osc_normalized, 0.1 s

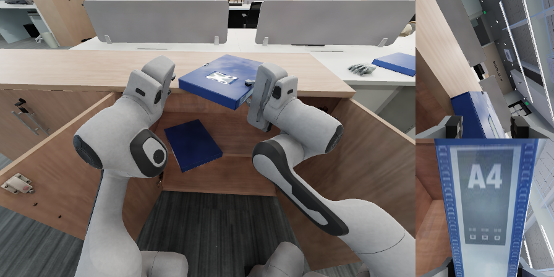R 428 -69 908, 80 60 -1, 1 0 100, 37. L 373 174 950, 95 -31 0, -13 -41 90, 44. Camera -59 38 1168, 70 4 -71, 5 -100 0

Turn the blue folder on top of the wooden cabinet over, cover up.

[0.000, 0.000, 0.000, 0.000, 0.000, 0.000, 1.00, 0.000, 0.000, 0.000, 0.000, 0.000, 0.000, -0.14]
